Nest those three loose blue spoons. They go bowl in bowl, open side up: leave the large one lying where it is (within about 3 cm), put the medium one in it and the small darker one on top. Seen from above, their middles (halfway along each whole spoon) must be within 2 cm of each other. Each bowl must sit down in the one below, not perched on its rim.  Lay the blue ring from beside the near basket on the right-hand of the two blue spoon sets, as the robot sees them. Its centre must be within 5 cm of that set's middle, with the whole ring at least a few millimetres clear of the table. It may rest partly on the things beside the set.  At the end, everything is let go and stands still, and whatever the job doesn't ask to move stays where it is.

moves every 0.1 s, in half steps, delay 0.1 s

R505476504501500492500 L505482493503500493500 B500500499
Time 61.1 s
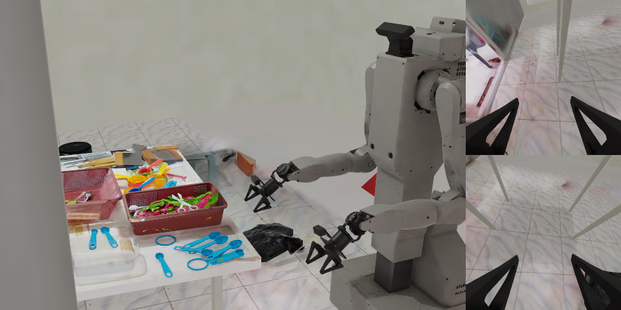C520 R524745776427564477459486590089e665712829 L576737639429558461463516591089e713711706 E500536

R507444509504502484500 L513466484506502485500
R505422509505502483500 L512446477506502485491
R506426518503502488500 L511436463504500486491
R494444504501500492500 L508462475501500492495
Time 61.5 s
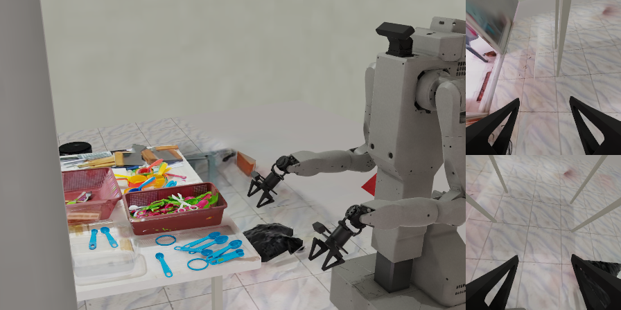C520 R527738778434573480459488590089e662711832 L578733638435567465465514593083e712710702 E500536

R496438509505500487500e346402713 L509462484504502491496e522466422
R502430516509500478500e317384721 L513458484508502486500e564406258
R508414523512502472500e296366718 L522450472507504477492e565374204
R510400534514504467500e280344716 L531436452507502473495e553344182
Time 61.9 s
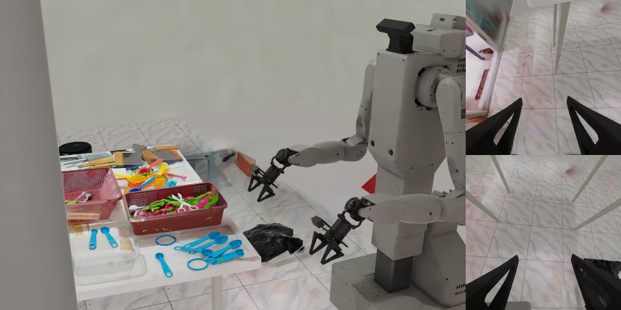C520 R528732778437575479459491591089e653704847 L577728638436571469467511594075e713705691 E500536

R519386543519504460500e272320708 L538424446509502467493e539314172
R529380549521504455500e275304697 L546418446512502460495e530282168
R534372560523504449500e200156737 L558418444516502452492e519250168
R539364568527504446500e184092723 L571414434516502446495e512224176
